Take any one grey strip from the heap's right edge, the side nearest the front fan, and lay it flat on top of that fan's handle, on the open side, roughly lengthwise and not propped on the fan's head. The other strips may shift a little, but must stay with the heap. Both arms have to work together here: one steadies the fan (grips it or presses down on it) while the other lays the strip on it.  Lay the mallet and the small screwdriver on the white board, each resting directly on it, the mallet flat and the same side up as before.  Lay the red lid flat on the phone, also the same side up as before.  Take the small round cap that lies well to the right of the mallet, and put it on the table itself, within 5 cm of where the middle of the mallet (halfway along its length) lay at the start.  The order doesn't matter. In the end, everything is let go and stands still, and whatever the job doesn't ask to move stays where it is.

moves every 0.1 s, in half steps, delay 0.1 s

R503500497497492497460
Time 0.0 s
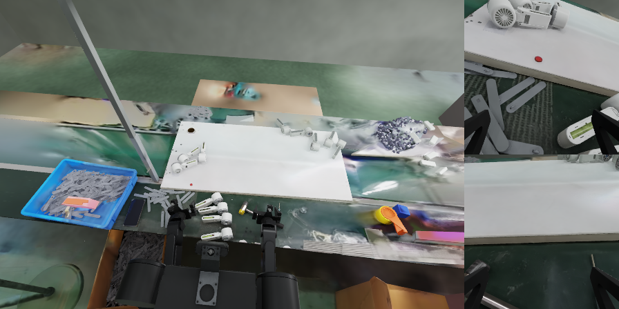C551 R548773380507535593600504491099e550772259 L437777387510538592596472501099e425773267

R503502491492484496460
R522500483486466488463 L498504501
R537498476481450481483
R550496474480446475500
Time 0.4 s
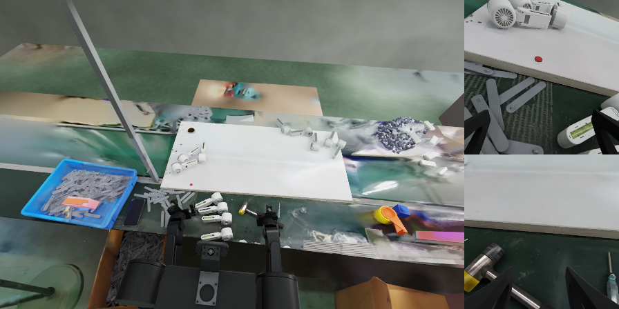C551 R546776377488543589599503512049e560769259 L437777387510538592596472501099e425773267

R547500477480444475500
R548508481480444475500
R550524478474444477500
R545530477472444477500
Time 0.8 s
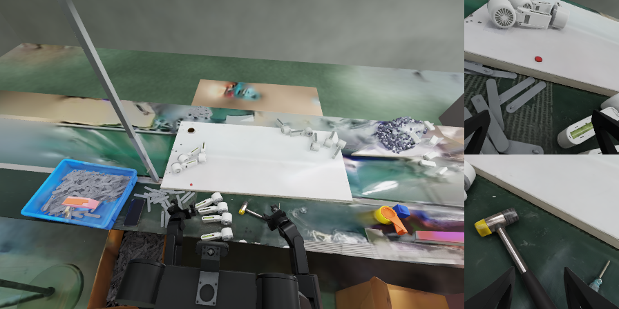C551 R551775371458558570584495554047e587756263 L437777387510538592596472501099e425773267

R547530483473446475500
R544528486476452478500
R541526489478458482500
R535522491483474486500
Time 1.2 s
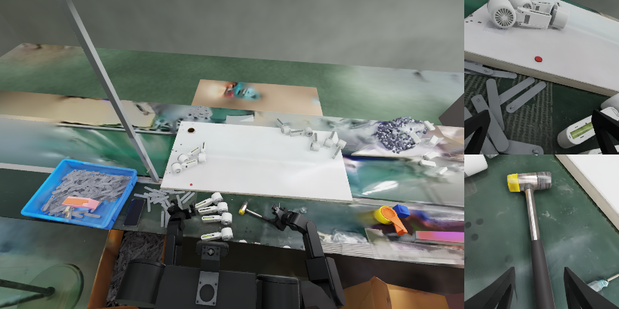C551 R554779367444574538554497584047e602742276 L437777387510538592596472501099e425773267

R530516497489486491500
R521508493494494495500
R519504500
R519500500
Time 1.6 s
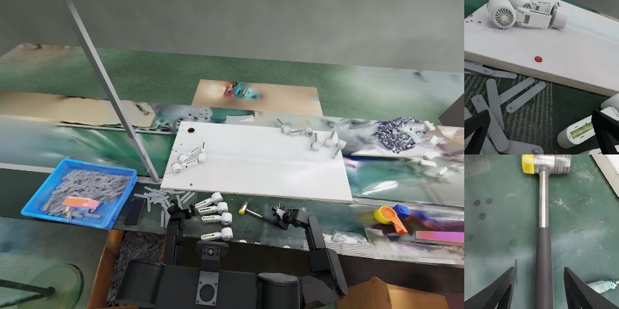C551 R556782365443578527544501590047e604738282 L437777387510538592596472501099e425773267

R516500499
R517498501
R516498499
R515500500
R508500500
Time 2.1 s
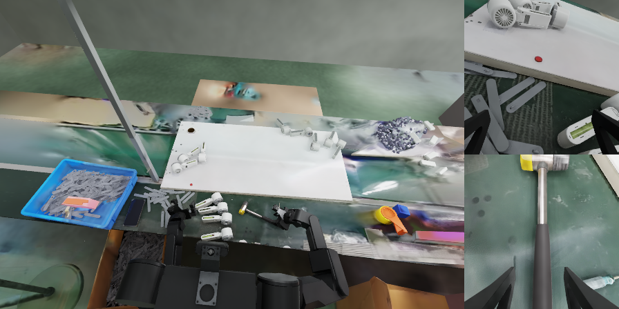C551 R558782365444578527544500590047e605737282 L437777387510538592596472501099e425773267

R503498501
hold
R493508504
R484516509
R464534518500498500500
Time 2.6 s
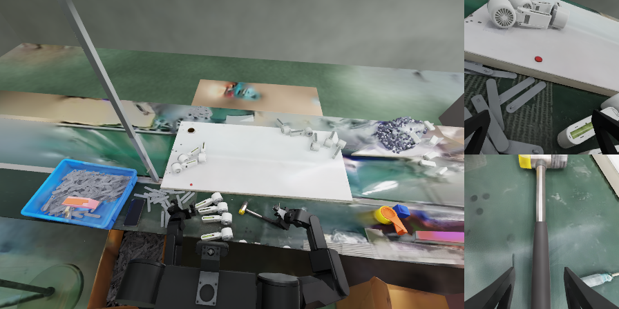C551 R559782366445579528545500590047e605737282 L437777387510538592596472501099e425773267

R439550525
R423550522499496511500
R414548514498494513500
R440538508499496509500
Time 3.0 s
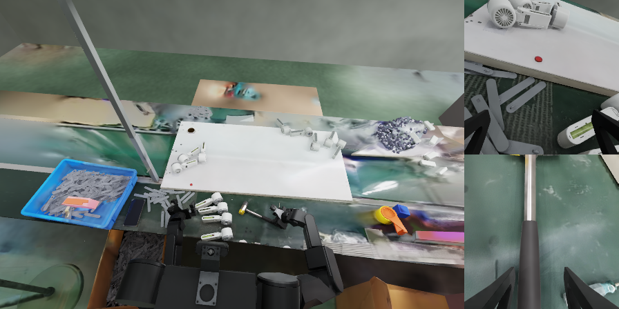C551 R557790369448581528545498589047e602740285 L437777387510538592596472501099e425773267

R447528510499496509500
R449518505499496509500
R449510505500496508500
R453506502500496508500
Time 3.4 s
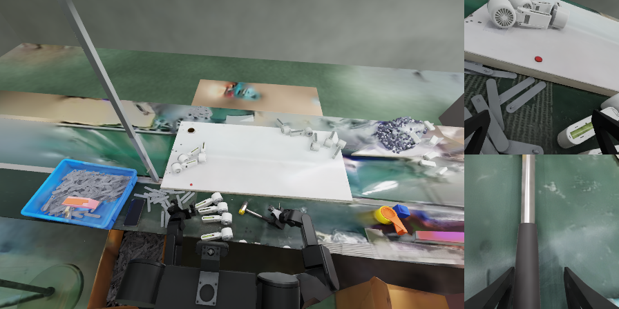C551 R556794370448581528545498589047e599742287 L437777387510538592596472501099e425773267

R453506502500496508500
R451506503500496508500
R453506502499496509500
R465504501500498506461
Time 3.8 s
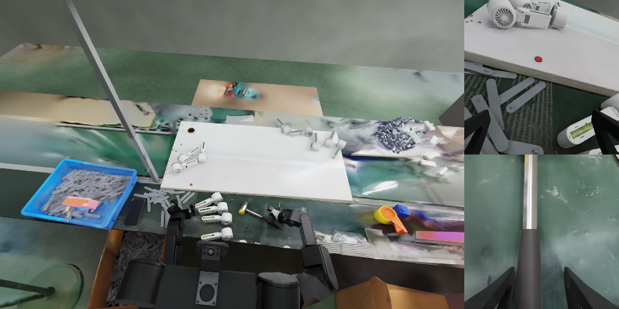C551 R553794370446580527544499590047e599743287 L437777387510538592596472501099e425773267

R485502500501500502461
R491500499501498502476
R492500500501500502486
R494500500500500500486
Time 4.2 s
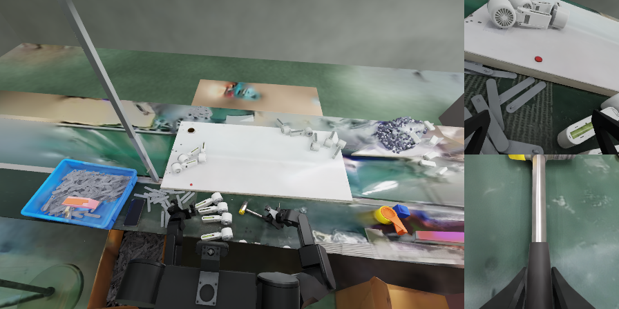C551 R551795370445579527543500590024e597744288 L437777387510538592596472501099e425773267

R492500500500500500486
R494486500
R492474496
R496448495
R497426490
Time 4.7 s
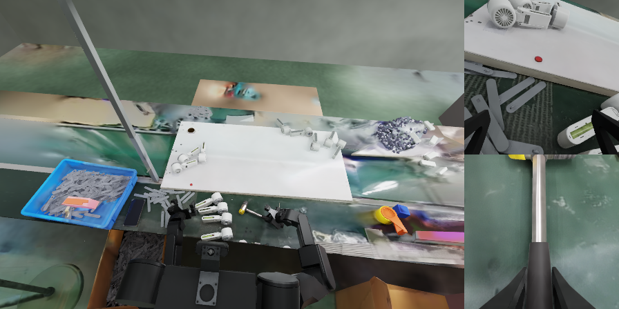C551 R550793370446580525545502590024e597744288 L437777387510538592596472501099e425773267

R508434491506496498490
R521450493505498496490
R539472498503502491490
R542480500503502491490
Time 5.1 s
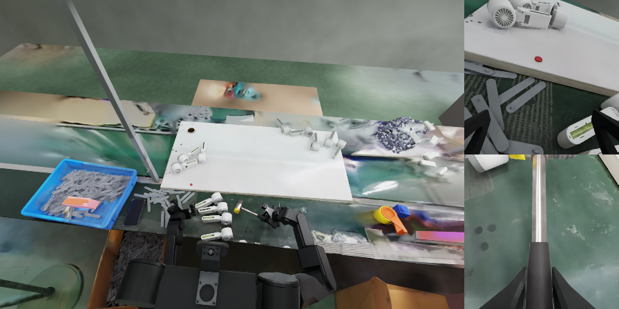C551 R544785368442578524542504591024e597744287 L437777387510538592596472501099e425773267

R535484499504500492490
R535484499504500492490
R536484501504502492490
R538484501504502492490
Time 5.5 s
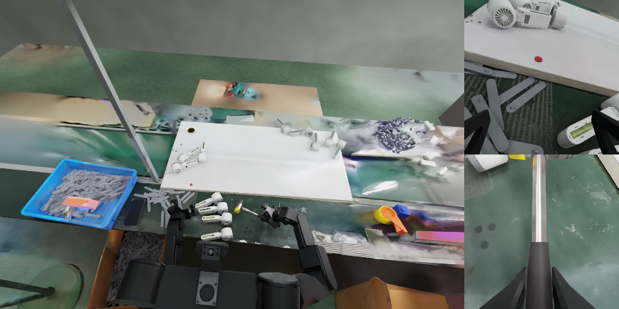C551 R544785368442578524542503591024e598743287 L437777387510538592596472501099e425773267

R528488502
R514492504
R506492505
R506494505
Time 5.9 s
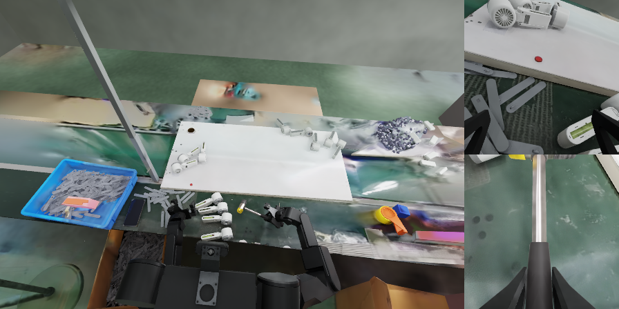C551 R548784368444579525543501590024e600742286 L437777387510538592596472501099e425773267

R507496502
R504498501
hold
hold
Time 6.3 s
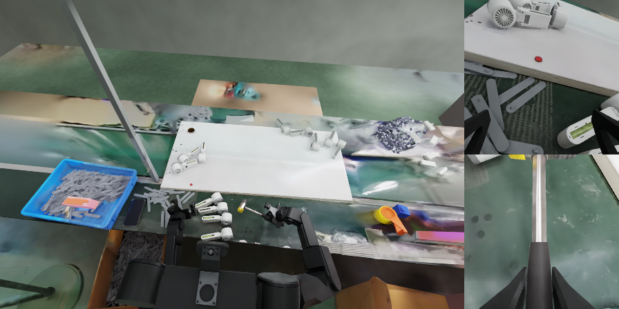C551 R548783368445579526543501590024e601741286 L437777387510538592596472501099e425773267

hold
R498500515500504500490
R495500531500506500490
R486500569499512503490
R472506597497518503490
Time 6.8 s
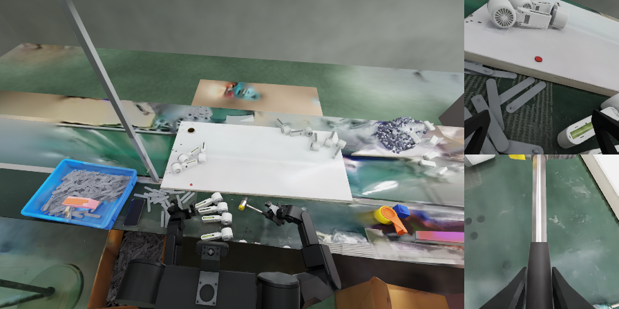C551 R551781372447580529546498589024e600741289 L437777387510538592596472501099e425773267

R451510618496522508490
R427514621497518511490
R427514621497518509490
R433512621495520510490
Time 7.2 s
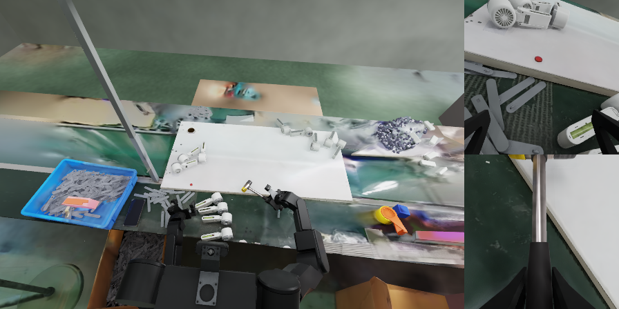C551 R551780396455580539561496579024e593740305 L437777387510538592596472501099e425773267

R436512623497518509490
R431512622496518508490
R432520603494516508490
R430528583494510508490
